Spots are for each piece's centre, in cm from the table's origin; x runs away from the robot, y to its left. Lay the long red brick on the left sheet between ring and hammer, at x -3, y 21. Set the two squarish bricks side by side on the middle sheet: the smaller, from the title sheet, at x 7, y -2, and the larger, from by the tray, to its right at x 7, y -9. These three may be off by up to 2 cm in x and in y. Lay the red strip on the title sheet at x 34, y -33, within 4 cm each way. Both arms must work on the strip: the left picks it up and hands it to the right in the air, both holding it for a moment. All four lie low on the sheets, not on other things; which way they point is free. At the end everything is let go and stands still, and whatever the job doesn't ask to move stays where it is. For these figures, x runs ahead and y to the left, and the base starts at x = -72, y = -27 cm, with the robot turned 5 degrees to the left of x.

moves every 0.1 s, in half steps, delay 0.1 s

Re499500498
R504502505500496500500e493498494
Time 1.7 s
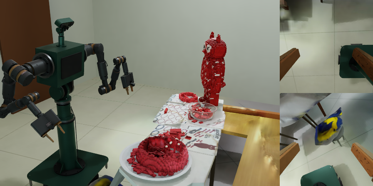C520 R385699614567569472434537434072e280684675 L482700806519598493461501408072e436697831 E500536

R505502502497494499500e489498485
R507500501497492499500e483496479
R508500503496490500500e481498469
R509500501493488499500e474494463
R511502500495484498500e472494453
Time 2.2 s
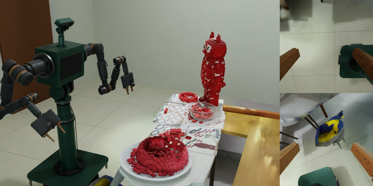C520 R387698613570567473439535429072e277684668 L482700806519598493461501408072e437697831 E500536

R511500500493482499500e470492443
R509500501491482499500e467488436
R510502504493480499500e465482430
R510502504493478499500e466478421
R509502505494476500500e467474414
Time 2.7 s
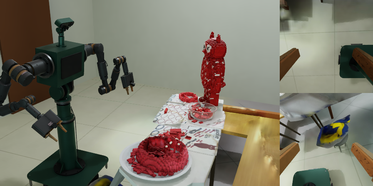C520 R391697613575563481453531417072e269681651 L482700806519598493461501408072e437697831 E500536

R506502504492476501500e468468407
R505502507492474501500e470458406
R501504508494472502500e474450398
R499504507495474504500e479442396
R496506506496474506500e485434394
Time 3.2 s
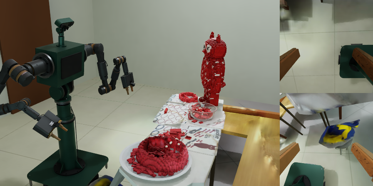C520 R393696614578562495474526407072e262670626 L482700806519598493461501408072e437697831 E500536

R494504507496472506500e490424392
R492504506496472506500e497414393
R491504504499474507500e507406396
R490502502499474509500e518400395
R489500500498476512500e528392400
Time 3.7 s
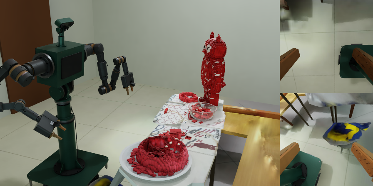C520 R392695615574566513497523403072e262648597 L482700806519598493461501408072e437697831 E500536

R488498498498478512500e539386406
R490496496498478512500e548378416
R491496495499480513500e560376426
R495490493499482513500e570372434
R499488492499482513500e582372447
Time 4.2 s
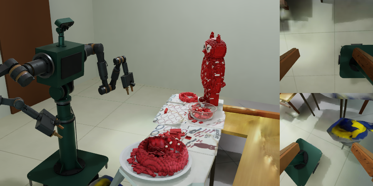C520 R391692615564572527515523404072e275617574 L482700806519598493461501408072e437697831 E500536

R505486491499484513500e591372458
R510484494499488513500e599374472
R513486495496488512500e607380486
R520482496496490510500e610386500
R526482496494490511500e618388514
